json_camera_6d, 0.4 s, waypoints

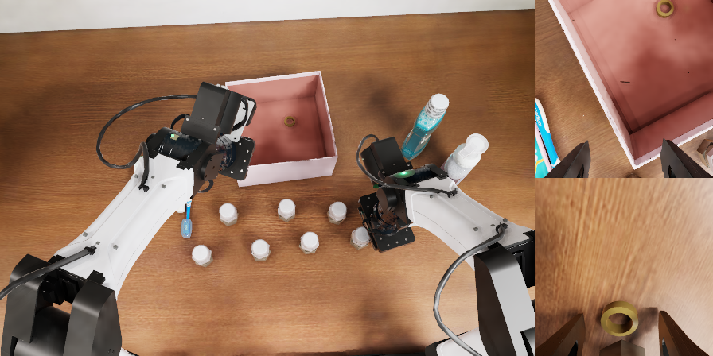R 210 102 900, 3 37 93, 30 88 -36, 44. L -61 -48 841, 18 -9 98, 94 31 -15, 43. Camera 894, -2 -37 -93
{"right": {"position": [0.210, 0.102, 0.900], "rotation": [0.953, -0.291, 0.088, 0.303, 0.882, -0.361], "gripper": 0.044}, "left": {"position": [-0.061, -0.048, 0.841], "rotation": [0.287, -0.948, -0.140, 0.940, 0.307, -0.147], "gripper": 0.043}}

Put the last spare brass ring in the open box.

{"right": {"position": [0.210, 0.102, 0.900], "rotation": [0.953, -0.291, 0.088, 0.303, 0.882, -0.361], "gripper": 0.044}, "left": {"position": [-0.092, -0.012, 0.823], "rotation": [0.269, -0.951, -0.153, 0.946, 0.290, -0.142], "gripper": 0.044}}
